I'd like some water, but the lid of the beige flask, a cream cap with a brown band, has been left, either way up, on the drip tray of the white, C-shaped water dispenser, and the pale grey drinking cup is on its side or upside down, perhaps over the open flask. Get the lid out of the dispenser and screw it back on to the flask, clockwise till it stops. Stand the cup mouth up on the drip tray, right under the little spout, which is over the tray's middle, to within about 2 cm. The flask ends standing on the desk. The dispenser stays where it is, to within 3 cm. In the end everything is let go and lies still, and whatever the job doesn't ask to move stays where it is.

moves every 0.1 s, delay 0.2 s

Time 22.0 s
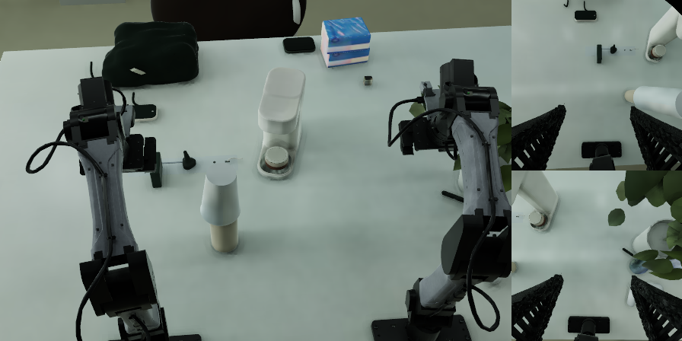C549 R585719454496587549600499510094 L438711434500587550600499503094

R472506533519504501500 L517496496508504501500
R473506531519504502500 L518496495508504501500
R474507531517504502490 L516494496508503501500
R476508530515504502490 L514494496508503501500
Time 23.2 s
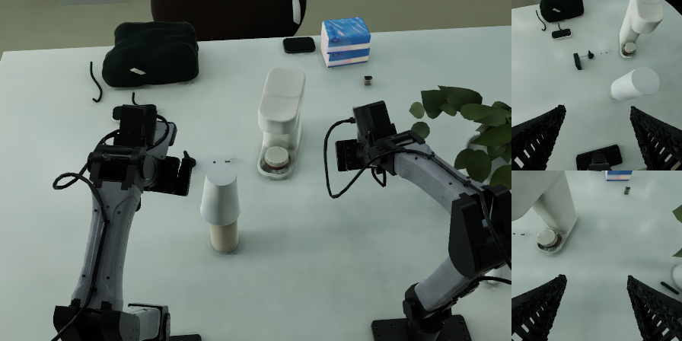C549 R557743472495573569599495512085 L455711428510579560598501482094

R466511525520504505500 L515494497510504499500
R468509523519504505500 L514494498510504499500
R467509521520504505500 L515495498509504499500
R466508521520504506500 L515495498510504498500
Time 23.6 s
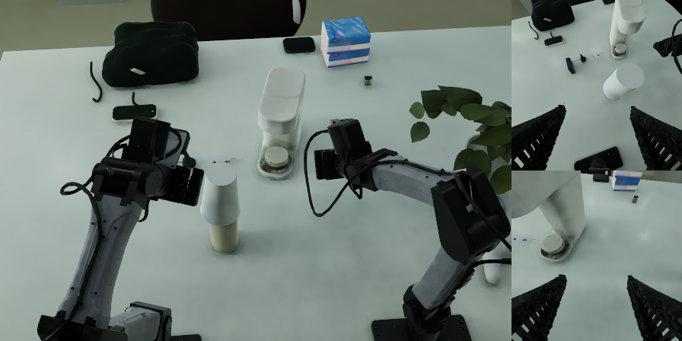C549 R547752476494564576599494513085 L461712425515576563596502473094

R470506518519504506500 L513494499509503498500
R469507516519503505500 L513494500510503498500
R469507515520502504500 L514494501510503498500
R472505512519502504500 L513495502509503498500
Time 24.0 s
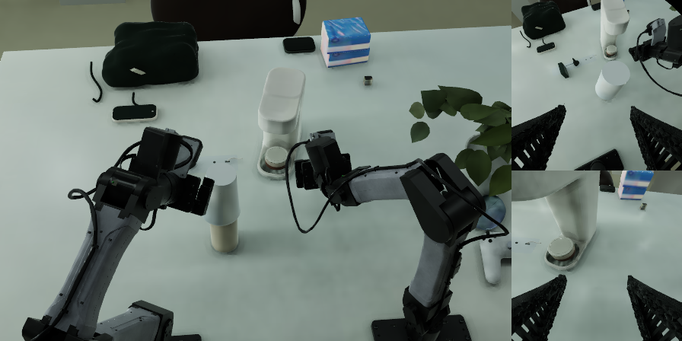C549 R536760480493555583599493513085 L467713423521573565594504466094

R469503513520502505500 L512497505509502497500
R468497514521502507500 L512498507509501497500
R468493514520502507500 L511498507508501497500
R472491512519502507500 L511500511506501498500
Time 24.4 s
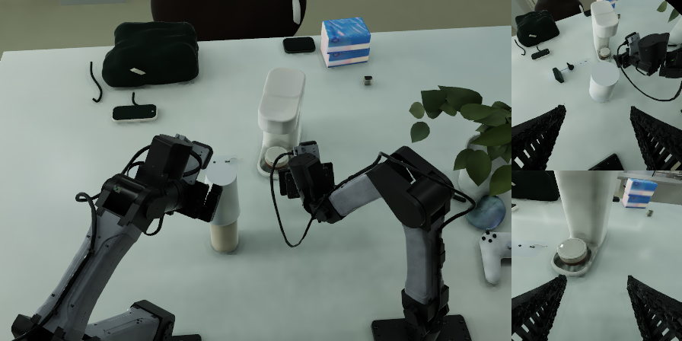C549 R526769483492542590599493513085 L472715422526570567591505459094

R475485512518502508500 L509502515505501498500
R478485511517502508500 L510505516503501499500
R482487508514502506500 L509505515503502499500
R484488507512502505500 L510504513502503499500
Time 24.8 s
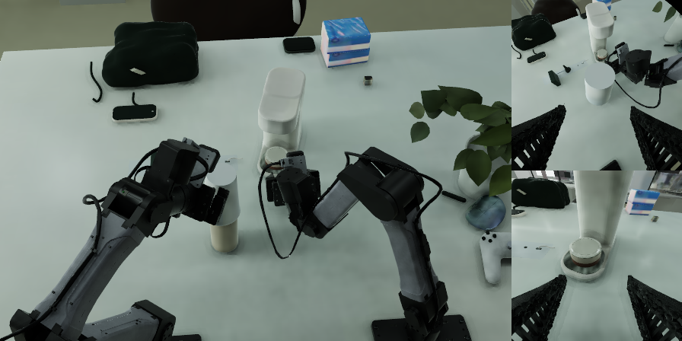C549 R519773484490532594599494512085 L475718424527569567590506458094

R486488506510502505500 L509503511502503499500
R488488505509502505500 L507500509503502499500
R492489504507501504500 L504495506504501498500
R495489503505501504500 L501492503504500498500
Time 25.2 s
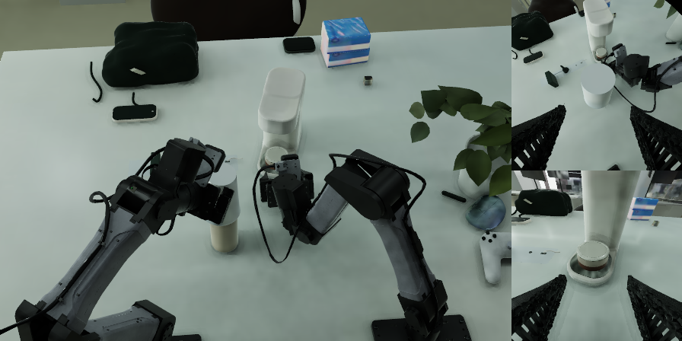C549 R516773485490527596599496512085 L476720426527570566590506457094

R496489503504500504500 L500490502504500498500
R497490502503500503500 L500490502504499498500
R497490502503500503500 L500490502504500498500
R497490502503500503500 L500490501504500498500
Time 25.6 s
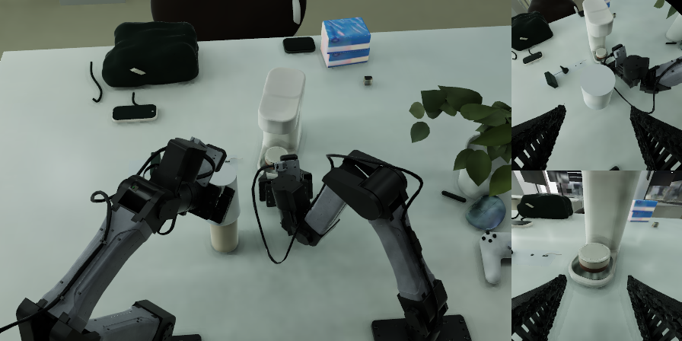C549 R516773485490525596599497511085 L477720426527569566590506457094

R497490502503500503500 L500490502504500498500
R497490502503500503500 L500490502504500498500
R497491502503500503500 L500490502504500498500
R497491502502500503500 L500490501504500498500
R497493502 L500490501504500498500
R498494501 L500490502504500498500
R498494501 L500490502504500498500
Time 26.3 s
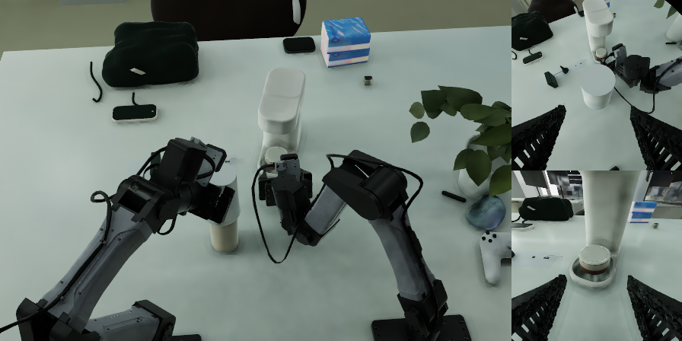C549 R515772485489524597599498511085 L477720426527569566590506457094

R498494501 L500490501504500498500
R498494501 L500490501504500498500
R498494501 L500490501504500498500
R498494501 L500490502504500498500
R498494501 L500490502504500498500
R498494501 L500490502504500498500
R498494501 L500490502504500498500
R498494501 L500490502504500498500
R498495501 L500491502504500498500
R498495501 L500493502503500498500
R499497500 L500495502
R499498500 L501497501
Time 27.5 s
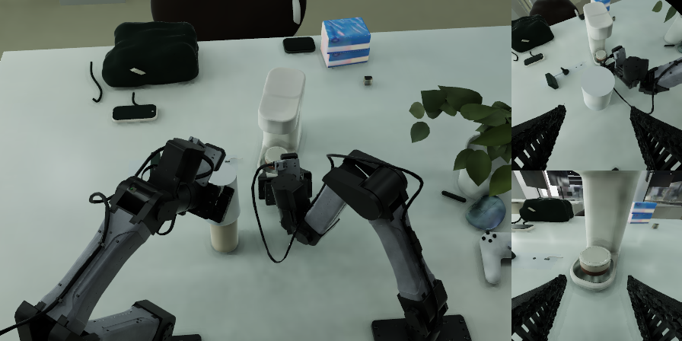C549 R515771485489523597599498511085 L477719426528568568590506457094

L501497501
L501498501
R498503508501499499500 L505509509499501502500
R496508516502499497500 L508521518497501504500
R496512518502498497500 L509526520496501505500
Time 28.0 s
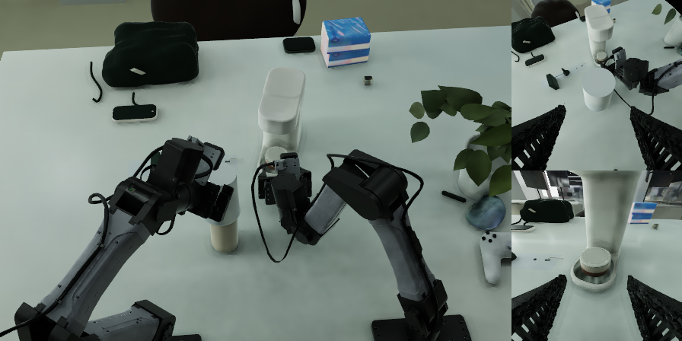C549 R515771486489523597599499511085 L476718427528567569590506457094

R498527520499498493500 L511534523495502504500
R504542522495499489500 L513534523496502502500
R505541523494499489500 L512529522
R505536521494499490500 L512523520
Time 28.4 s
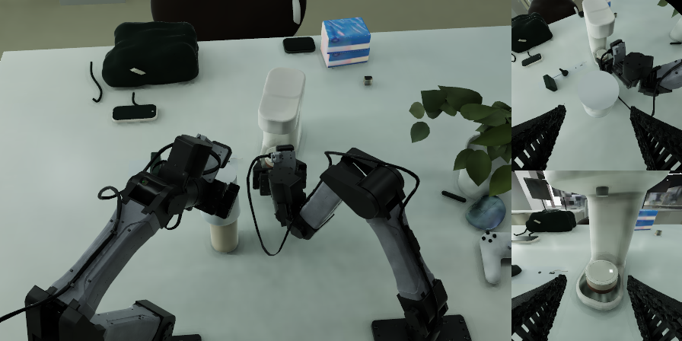C549 R512768491488517598599501512085 L479724432526570567590508457094

R504534516494498490500 L510519518
R504536513493498490500 L509519516
R505540510492498490500 L508519513
R506541509492498490500 L507519511
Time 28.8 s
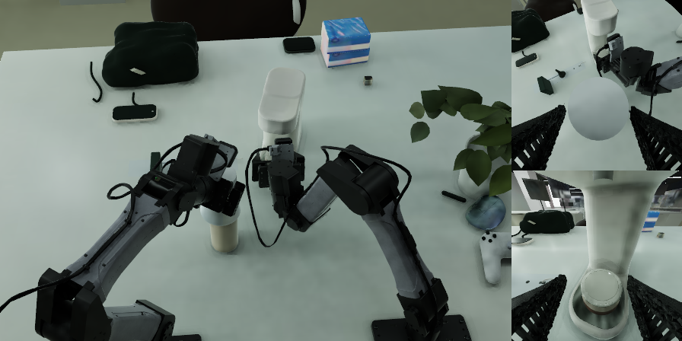C549 R511768499489515598599501511085 L481730439527569567590508457094

R506540506492499490500 L505516507
R507539503492499490500 L503514504
R506530500494500492500 L501502501501501499500
R505521500496501495500 L499493499503499498500
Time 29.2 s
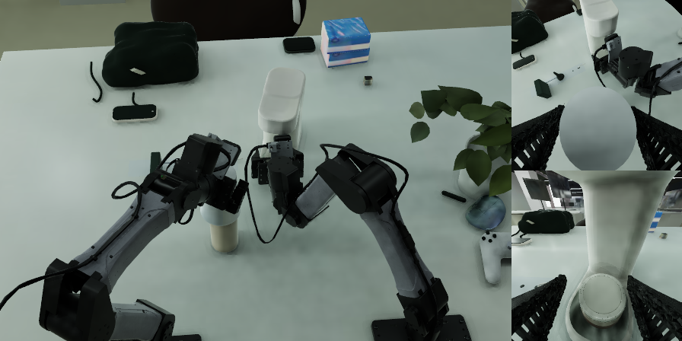C549 R511769501489515598599501512085 L483732441527568568590507456094

R505521500496501495494 L499494498503499498494
R505521500496500495494 L499496498502499499494
R505521500496500495489 L500500498501500499489
R505522500496500495489 L500503499499500500489
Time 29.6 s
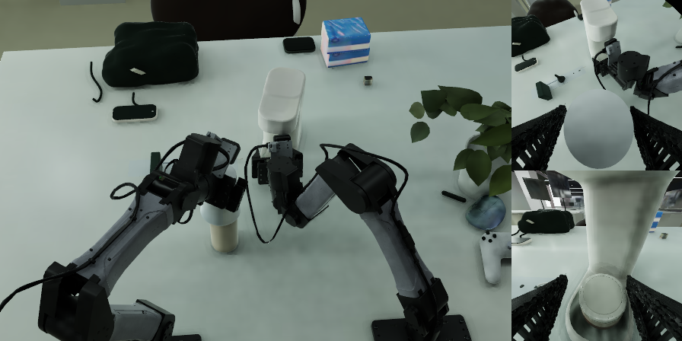C549 R511769501489515598599501512081 L483730441528566569590507457090

R505522500496500495489 L500503499499500500489
R504522500496500495489 L500503499499500500489
R504522500496500495489 L500504499499500500489
R504522500496500495489 L500503499499500500489
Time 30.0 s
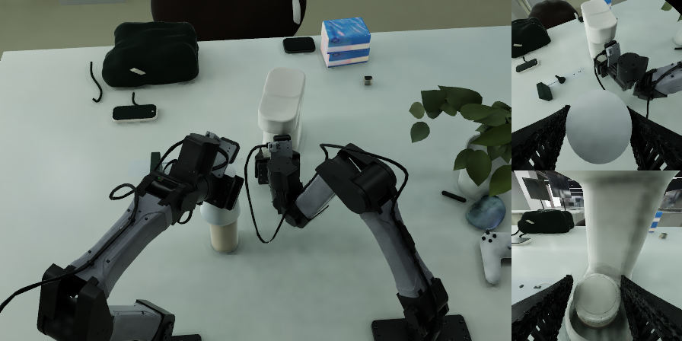C549 R511769501489515598599501511064 L483729441528566570590507457072

R504522500496500495494 L500503499499500500489
R504522500496500495494 L500503499499500500489
R504521500496500495494 L500503499499500500494
R504521499496500495504 L500503499499500500494
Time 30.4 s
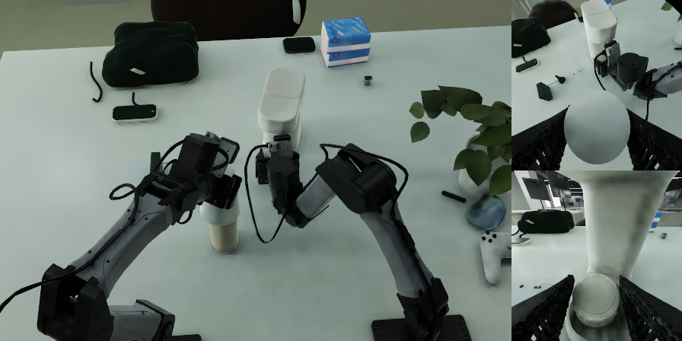C549 R511769501489515598599501511063 L483729441528566570590507457068

R504520499495500495500 L500503499499500500494
R505520499495500495500 L500503499499500500504
R505521499495500495500 L500503499
R504521499495500495500 L500503499
R505520499495500495500 L500503499
R505521499495500495500 L500503499
R505521499495500495500 L500503499
R505521499495500495500 L500503499
R505521499495500495500 L500503499
R505521499495500495500 L500503499
R505520499495500495500 L500503499
R505520498495500495500 L500503499
R505520498495500495500 L500503499
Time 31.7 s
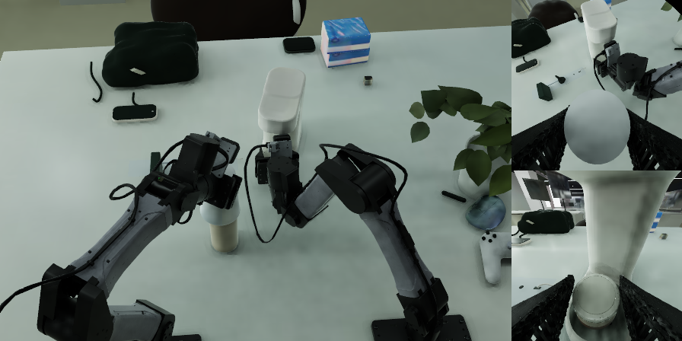C549 R510769501489515598599501511063 L483729441528566570590507457068

R506519498495500495500 L500503499
R506519498495500495517 L499503499
R505519498495500495517 L499503499
R505517498496500496512 L500503499
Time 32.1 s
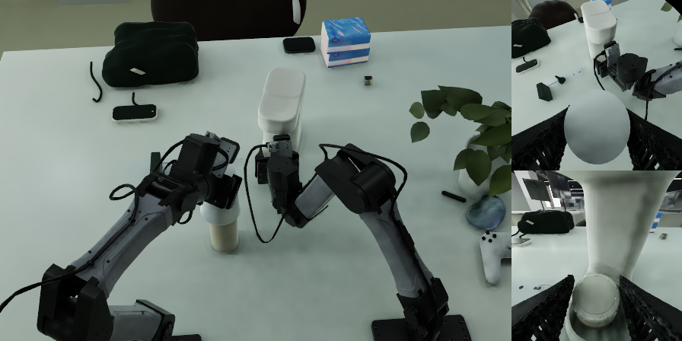C549 R511769501489515598599500511066 L483729441528565570590507457068

R501502498 L499503499
R500497498 L499503499
R500497498 L499503499
R500497498 L499503499
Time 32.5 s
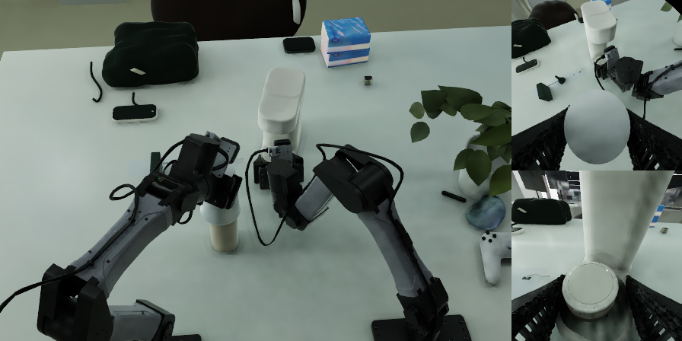C549 R512775501490520598599497511080 L483729441529565570590507457068

R500497498 L499503499
R501500498 L499503499
R502503498 L499503499
R502504498 L499503499
R502504498 L499503499
R502503498 L499502499
R503503498 L499503499
R503504497 L499503499
R503503497 L499503499
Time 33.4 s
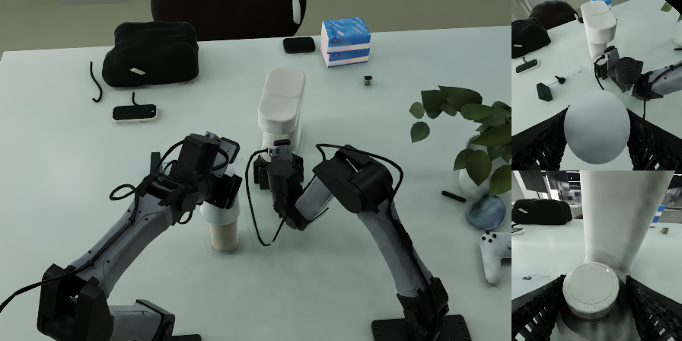C549 R512775501489519598599497511080 L483729441529565570590507457068

R503503497 L499502499
R503503498 L499503499
R503503497 L499503499
R503503497 L499502499
R503503498 L499502499
R503503498 L499502499
R503503498 L499502499
R503503497 L499503499
R503503497 L499502499
R503503498 L499502499
R501498497500501499500 L499502499
R499493497500502499500 L499502499
R497490497 L499502499
R495488498499502500500 L499502499
R497489499 L499502499
R498489499 L500502499
R498491500500501500500 L500502499
R498494500 L500502499
R498494500 L499502499
R497493500 L500502499
R496493499 L500502499
R496493499 L500502499
R496493499 L499502499
R497493500 L499502499
R497493500 L500502499
R498493500 L500502499
R498493500 L499502499
R498493500 L500502499
R498493500 L500502499
R498493500 L500502499
R498493500 L499502499
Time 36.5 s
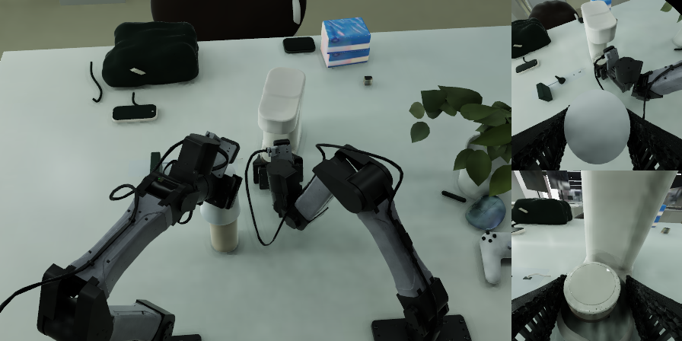C549 R511775502489520597599497511080 L483729441529565570590507457068

R499494500 L499502499
R499494499 L500502499
R500494499 L500502499
R499493499 L499502499
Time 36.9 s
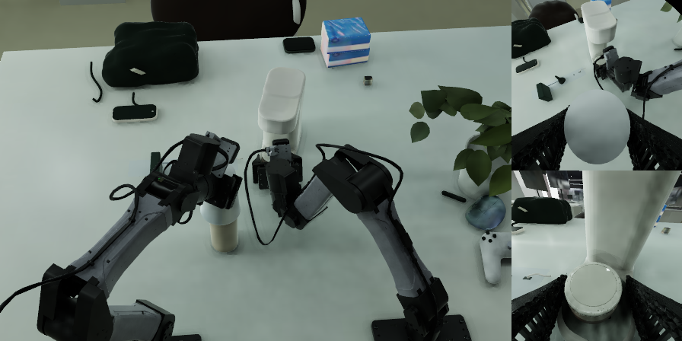C549 R511775502490520597599497511080 L483729441529565570590507457068

R499494499501500500494 L499502499
R499494499501500500494 L499502499
R500494500501500500489 L500502499
R501494500501501500489 L500502499
R502494500501501500489 L500502499
